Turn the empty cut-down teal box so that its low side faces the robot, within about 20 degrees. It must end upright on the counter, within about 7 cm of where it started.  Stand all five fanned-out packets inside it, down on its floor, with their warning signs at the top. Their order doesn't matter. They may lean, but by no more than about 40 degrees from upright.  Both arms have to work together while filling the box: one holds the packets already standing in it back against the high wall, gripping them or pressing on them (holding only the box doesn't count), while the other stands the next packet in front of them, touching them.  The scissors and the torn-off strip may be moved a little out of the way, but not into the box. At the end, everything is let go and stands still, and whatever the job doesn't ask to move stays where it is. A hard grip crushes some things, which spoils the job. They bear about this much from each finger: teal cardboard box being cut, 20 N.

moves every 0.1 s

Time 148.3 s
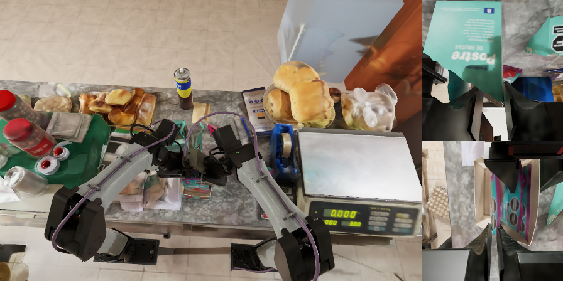C565 R500695303438578493506513599006 L489700313536593495509502600026

R503505504
R502503503
R501502503
R501502503
R501502503
R501502503
R501501503
R501501503
R501501503
R500501503
R500501503
R500500503
R500500502
R500500502
R500500502
R500500502
R500500502
R500500502
R500500502501500500514
R500500502501500500509
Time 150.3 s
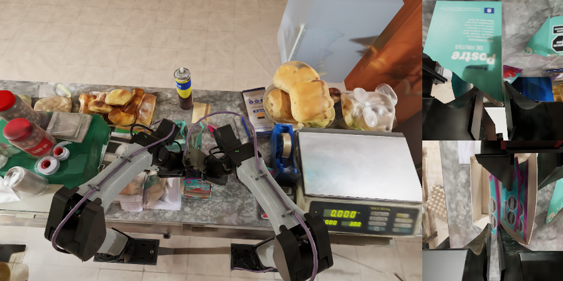C565 R500696305439579496506510599012 L489700313536593495509502600026

R500500500500500500506
R499500489495499502500
R499500489494499502500
R499500489494499502500
R499500489494499502500
R499492490495499502500
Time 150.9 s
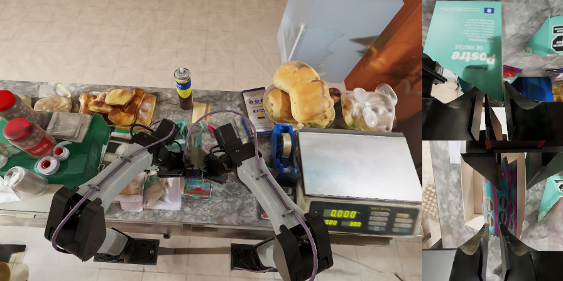C565 R501696306439579497507508599015 L489700313536593495509502600026

R499484491495499501500
R508473492496500501500
R517465492
R542476495496512498500 L499500499500500500514
R560487497494523495500
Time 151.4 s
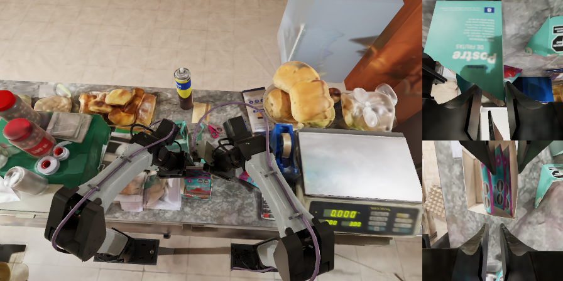C565 R508688308439580500514511598015 L489700313536593495509502600035

R579496506494531493507 L499492499
R589504513493534491507 L499484499500500500495
R576513517492535489508 L499474500500500500495
R558516521491535489500 L500467501501500500495
R534522525492535489505 L499470499501500500495
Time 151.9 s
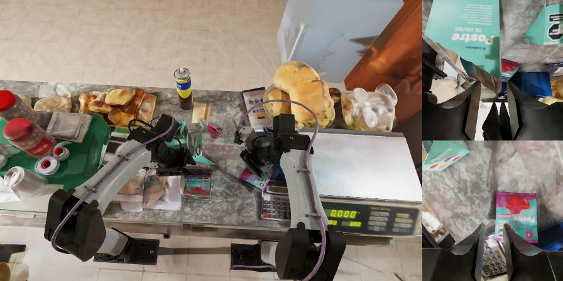C565 R537691315451586518557515581025 L489694314536593495509502600033

R524526532494539488500 L497477497
R520534536496542487506 L497487495
R518544536495545487500 L497492496
R513555534495546488506 L498494497500500500515
R512558536496546487500 L499495499501500500515
